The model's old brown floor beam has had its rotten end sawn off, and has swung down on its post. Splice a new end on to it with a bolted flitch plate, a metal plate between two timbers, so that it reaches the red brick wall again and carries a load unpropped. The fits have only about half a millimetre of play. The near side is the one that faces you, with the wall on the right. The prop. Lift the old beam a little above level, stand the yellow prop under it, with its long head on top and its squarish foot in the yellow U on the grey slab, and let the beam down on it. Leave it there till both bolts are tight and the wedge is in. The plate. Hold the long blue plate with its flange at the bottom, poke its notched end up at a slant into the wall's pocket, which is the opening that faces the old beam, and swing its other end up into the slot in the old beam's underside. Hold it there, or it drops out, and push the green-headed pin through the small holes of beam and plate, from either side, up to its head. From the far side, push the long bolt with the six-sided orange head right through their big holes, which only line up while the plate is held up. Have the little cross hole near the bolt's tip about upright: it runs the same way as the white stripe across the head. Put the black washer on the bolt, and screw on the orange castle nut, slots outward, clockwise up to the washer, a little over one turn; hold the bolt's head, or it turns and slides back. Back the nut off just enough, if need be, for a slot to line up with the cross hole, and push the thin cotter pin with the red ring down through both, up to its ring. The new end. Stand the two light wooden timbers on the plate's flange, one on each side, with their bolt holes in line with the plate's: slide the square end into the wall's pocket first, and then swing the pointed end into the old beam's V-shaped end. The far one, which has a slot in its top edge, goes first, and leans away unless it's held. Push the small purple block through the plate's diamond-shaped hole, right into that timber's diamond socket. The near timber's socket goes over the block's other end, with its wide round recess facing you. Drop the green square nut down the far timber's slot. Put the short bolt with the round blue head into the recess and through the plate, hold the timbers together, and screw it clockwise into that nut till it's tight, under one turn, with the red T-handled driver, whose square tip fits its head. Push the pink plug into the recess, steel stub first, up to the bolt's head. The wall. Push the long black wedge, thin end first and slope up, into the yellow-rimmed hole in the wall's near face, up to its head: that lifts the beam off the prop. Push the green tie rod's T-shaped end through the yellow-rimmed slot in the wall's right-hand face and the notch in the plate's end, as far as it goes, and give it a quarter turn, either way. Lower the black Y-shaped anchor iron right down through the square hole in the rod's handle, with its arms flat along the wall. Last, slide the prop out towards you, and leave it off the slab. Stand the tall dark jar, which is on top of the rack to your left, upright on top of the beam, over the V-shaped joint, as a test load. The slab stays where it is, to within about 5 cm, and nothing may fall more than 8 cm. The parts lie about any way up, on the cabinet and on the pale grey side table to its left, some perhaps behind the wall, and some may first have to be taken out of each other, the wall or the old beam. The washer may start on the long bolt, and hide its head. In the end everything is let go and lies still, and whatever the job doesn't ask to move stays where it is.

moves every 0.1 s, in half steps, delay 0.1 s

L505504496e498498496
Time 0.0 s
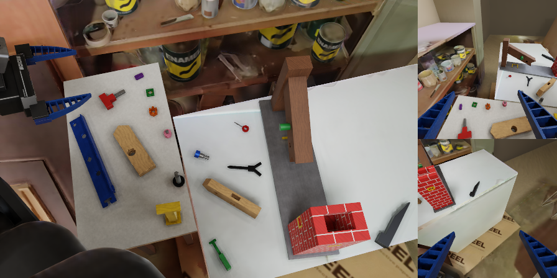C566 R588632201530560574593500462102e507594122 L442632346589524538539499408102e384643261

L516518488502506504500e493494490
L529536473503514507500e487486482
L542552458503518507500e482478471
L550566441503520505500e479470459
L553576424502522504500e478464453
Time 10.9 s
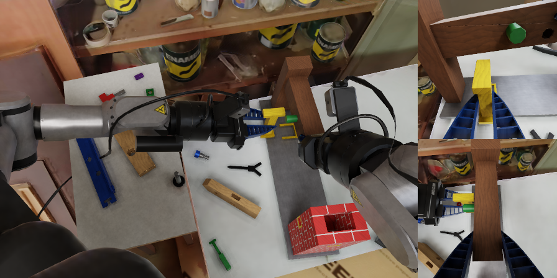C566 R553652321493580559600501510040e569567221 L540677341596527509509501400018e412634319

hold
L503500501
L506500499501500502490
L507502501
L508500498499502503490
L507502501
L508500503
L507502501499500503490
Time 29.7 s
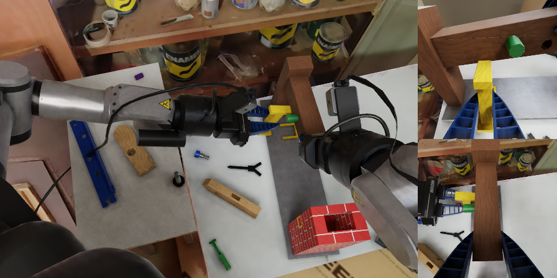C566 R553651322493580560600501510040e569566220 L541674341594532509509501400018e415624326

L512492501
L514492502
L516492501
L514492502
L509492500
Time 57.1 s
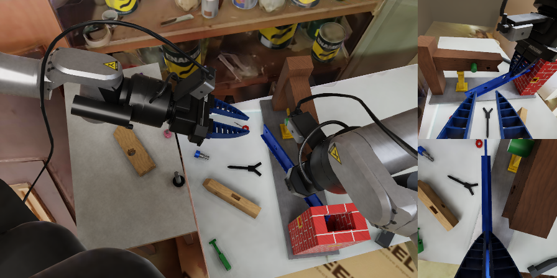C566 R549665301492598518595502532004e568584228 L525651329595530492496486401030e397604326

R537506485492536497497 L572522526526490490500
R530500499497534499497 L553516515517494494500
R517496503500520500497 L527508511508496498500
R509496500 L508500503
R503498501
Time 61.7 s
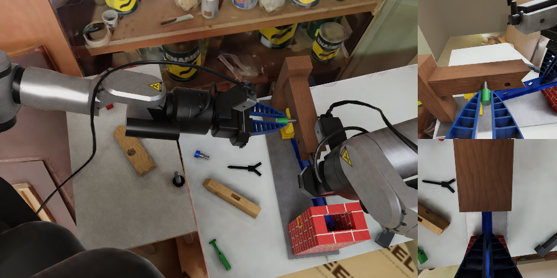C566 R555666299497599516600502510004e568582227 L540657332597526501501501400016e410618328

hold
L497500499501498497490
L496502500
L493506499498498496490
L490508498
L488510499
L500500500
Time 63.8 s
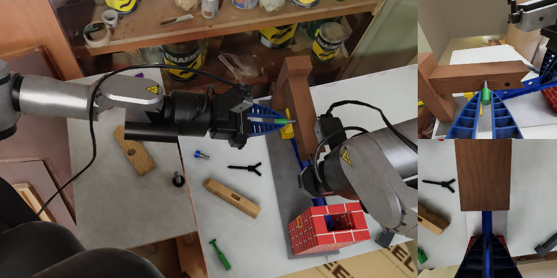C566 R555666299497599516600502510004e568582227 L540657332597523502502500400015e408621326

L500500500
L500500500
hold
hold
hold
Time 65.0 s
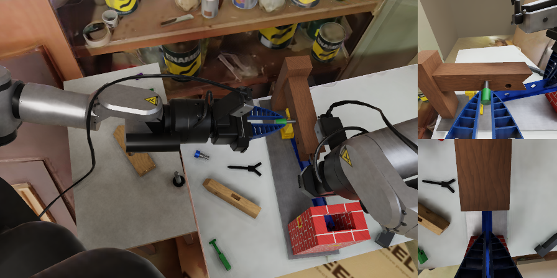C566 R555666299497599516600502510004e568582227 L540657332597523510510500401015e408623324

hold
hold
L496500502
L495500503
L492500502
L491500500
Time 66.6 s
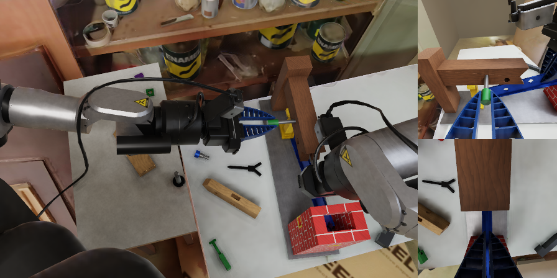C566 R555666299497599516600502510004e568582227 L535657332597523510510501401015e403623322

L494500501
L491498500
L490498498
L493500499
hold
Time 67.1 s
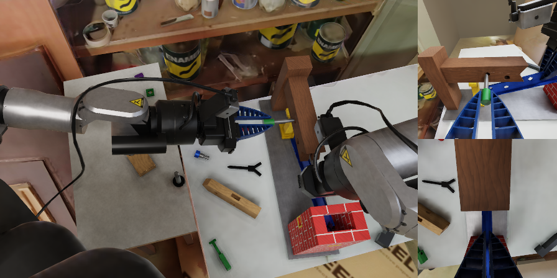C566 R555666299497599516600502510004e569582227 L533657332597523510510501401015e401623322

hold
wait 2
R500498500504500498497
R498494501506498499497
R499494498
R500496500507500501497
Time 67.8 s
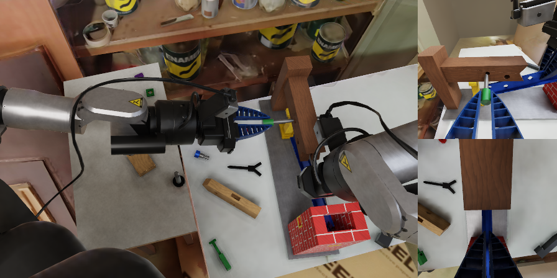C566 R555665300497598518599501510004e570581225 L533657332597523510510500401015e401623321

R501496502510500502497
R501496497510500502497
R499494498509500500497
R499494498509500500497
R500494500510500502497
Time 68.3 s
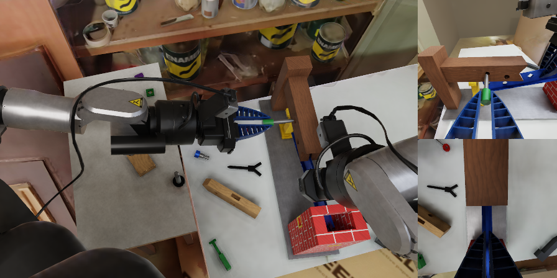C566 R554664300497596527599500510004e572581221 L533657332597523510510500401015e401623321

hold
hold
hold
hold
R500498500504500500497
R500496500509500500497
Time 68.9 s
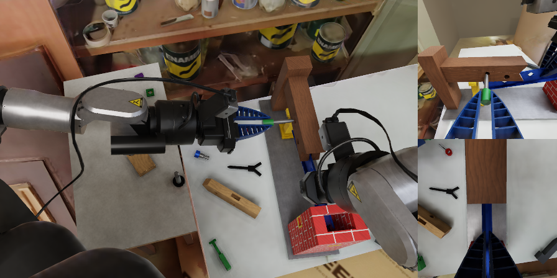C566 R555663300496595531599501510004e573580218 L533657332597523510510500401015e401623321

R499496498
R499496498505500502497
R500494500510500502497
R499494498512500501497
R499494498509500500497
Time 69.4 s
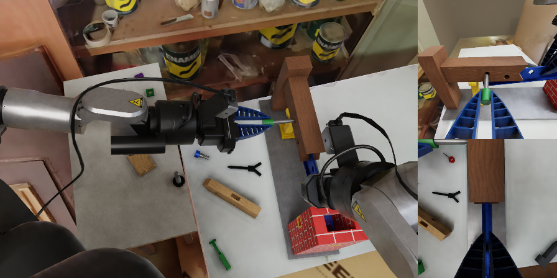C566 R555662300495592539599501510004e575580213 L533657332597523510510500401015e401623321

R499496498509500500497
R500494500512500501497
R499496498510500502497
R499496498510500502497
R499498498505500502497
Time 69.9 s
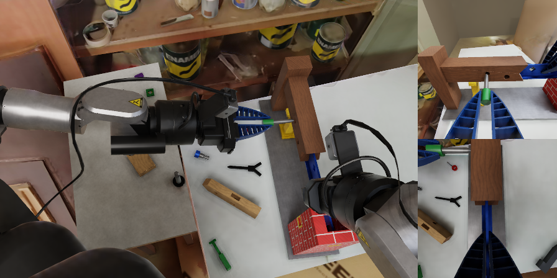C566 R555660301494588547599501510004e577580208 L533657332597523510510500401015e401623321

hold
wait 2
L502500499
L504498498502502499490
L504498498
hold
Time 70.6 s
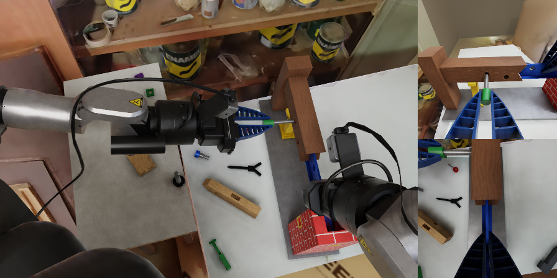C566 R554660300494588547599501510004e577581207 L533657332597522509510501400015e401623322

hold
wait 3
L504500500
L507502501
L507502501
L507502501
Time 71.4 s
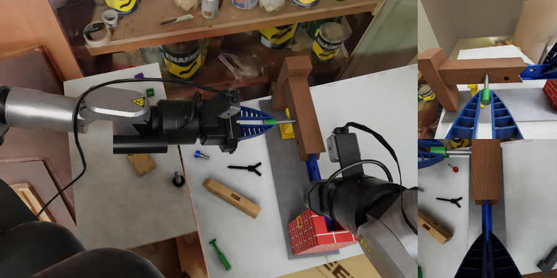C566 R554660300494588547599501510004e577581207 L534657332597522509509501400015e403623322

L507500501
L508500503
L510500502
L509500500
L507498501
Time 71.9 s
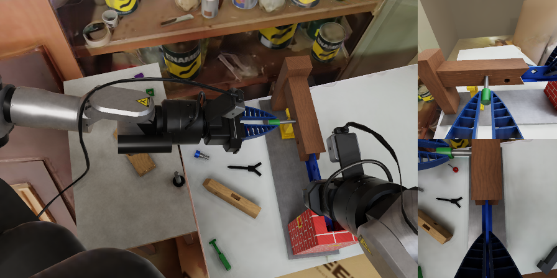C566 R554660300494588547599501510004e577581207 L536657332597522509509501400015e404624323

L507498501
L510500502
L510500502
L509498500
L507498501
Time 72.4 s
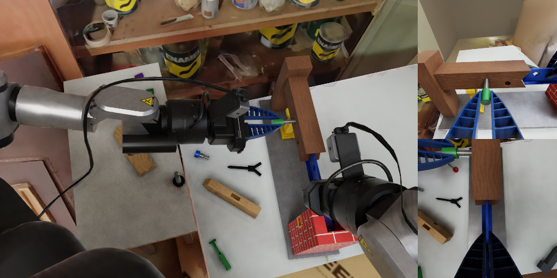C566 R554660300494588547599501510004e577581207 L538657332597522509509501400015e406624323

L510498502
L510500502
L507498501
L507498501
L500500500
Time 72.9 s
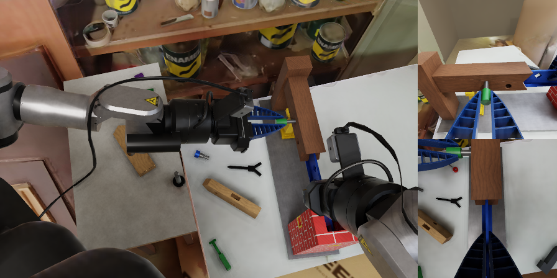C566 R555660300494588547599501510004e577581207 L540657332597522509509501400015e408624324

L500500500
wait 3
L503500501
L507500501
L509500500
L500500500
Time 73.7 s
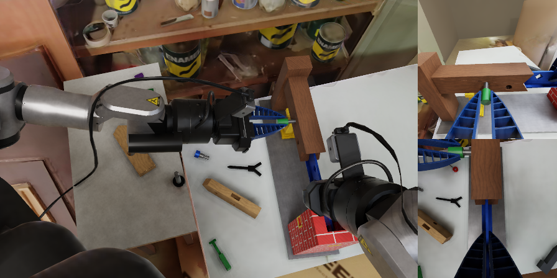C566 R555660300494588547599501510004e577581207 L541657332597522509509501400015e409624324

L500500500
hold
hold
L498500501
L498498501
L497500499
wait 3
L500500500
hold
L503500501
L505500502
L510500502
L510500502
L510500502
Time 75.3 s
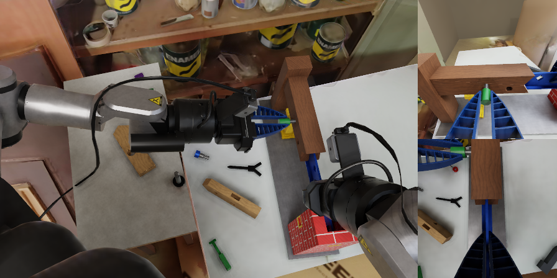C566 R555661300494588547599501510004e577581207 L542657333597522509509501400015e410624325

L510500502
L510500502
L510500502
L500500500
L500500500
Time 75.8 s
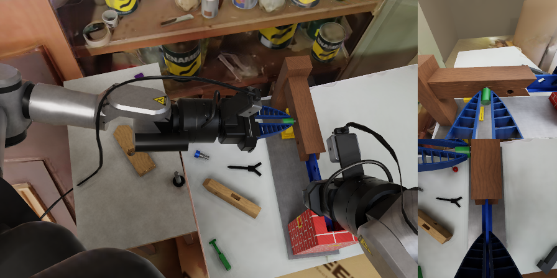C566 R554661300494588547599501510004e577581207 L543657333597522509509501400015e411624325

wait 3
L503500501
L504498503
L505498502
L507498501
L507498501
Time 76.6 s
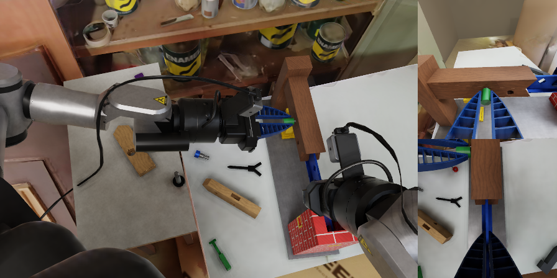C566 R555661300494588547599501510004e577581207 L544657333597522509509501400015e412624325

L507498501
L505498502
hold
L500500500
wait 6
L500500500500500500514
L500500500500500500511
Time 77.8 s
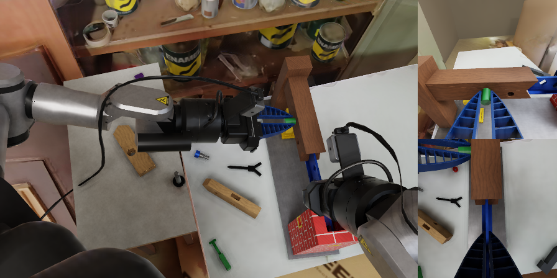C566 R555661300494588547599501510004e577581207 L545657333597522510509501400016e412625325

L500500500500500500508
hold
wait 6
L477494498
L454490495
L429498489507496510500
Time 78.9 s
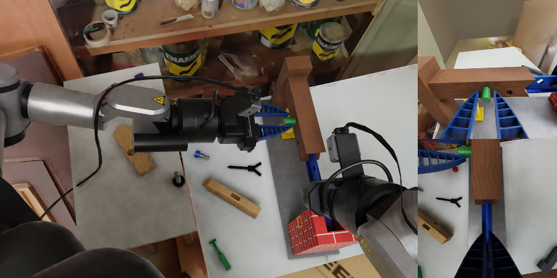C566 R555661300494588547599501510004e577581207 L540656332597522509509502400025e408621325

L415506485514494520500
L399510477518492525500
L386516474524490526500
L381518472519498513500
L382518474511506499500
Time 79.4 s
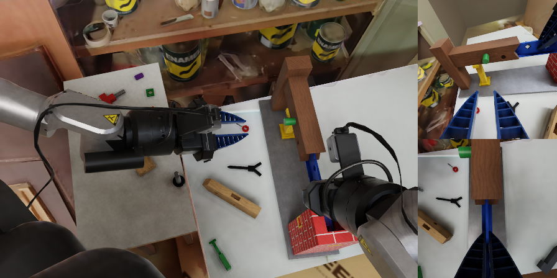C566 R555661300494588547599501510004e577581207 L515656327592533520513521403025e390609319

L377544483498522505520
L378554489488538512520
L375566502488540526511e442528406
L370568497486544535500e473492462
L396566476487544539500e502464519
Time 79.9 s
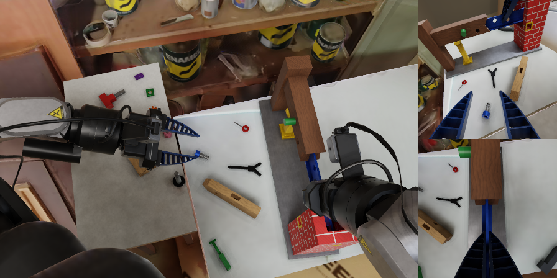C566 R555661300494588547599501510004e577581207 L487669321588546487479513403044e374609303

L438560463490540536500
L474546455490530527500
L492534464495520518500
L499516478497512508500
L500504496
